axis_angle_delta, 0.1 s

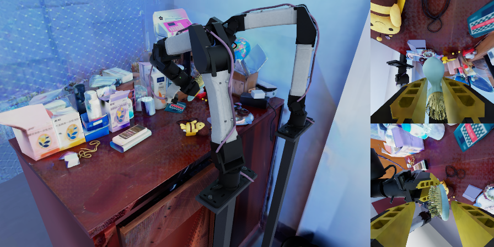R 323 -17 209, 13 69 -71, -11 -70 -71, 67. L 331 31 147, -12 -69 -71, 97 -24 7, 24. Camera -322 770 564, 60 -63 -50, -73 -69 0

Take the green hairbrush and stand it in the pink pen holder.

right position: 0.0 0.1 -1.4; rotation: -0.22 0.86 -0.47 2.2; gripper: 6.6
left position: 0.0 0.0 0.0; rotation: -0.36 0.35 0.87 0.1; gripper: 1.3
